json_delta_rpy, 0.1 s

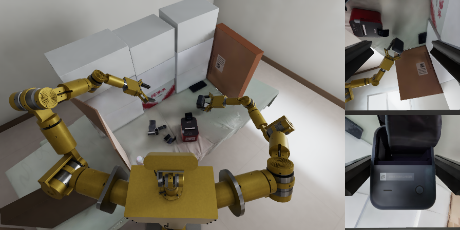R 707 -208 115, 43 68 -60, -90 28 -32, 84. L 562 139 382, 35 -56 -75, 92 35 17, 90. Camera -193 -15 1255, 56 2 -83, 2 -100 -1

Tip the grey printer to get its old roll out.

{"right": {"position": {"x": -1.6, "y": -6.3, "z": -3.3}, "rotation": {"roll": 4.4, "pitch": 3.7, "yaw": -3.8}, "grip": 0.47}, "left": {"grip": 1.00}}
